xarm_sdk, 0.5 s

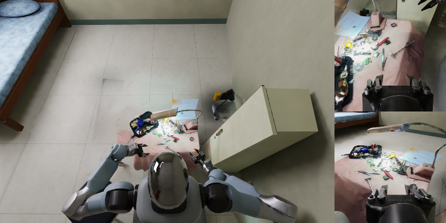R 349 -183 145, 76 39 -53, 48 -88 4, 44. L 364 150 146, 30 -53 -79, -93 -33 -13, 58. Camera -83 -2 1435, 52 0 -85, -2 -100 -1
right.set_servo_cartesian([349.2, -182.5, 144.8, 175.4, -58.1, 32.7])
right.set_gripper_position(364)
left.set_servo_cartesian([363.7, 149.7, 146.4, -170.5, -36.5, -76.0])
left.set_gripper_position(475)

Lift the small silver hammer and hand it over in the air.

right.set_servo_cartesian([341.2, -181.9, 134.3, 174.3, -58.1, 35.7])
right.set_gripper_position(248)
left.set_servo_cartesian([394.9, 80.9, 122.1, -172.1, -29.6, -95.3])
left.set_gripper_position(236)
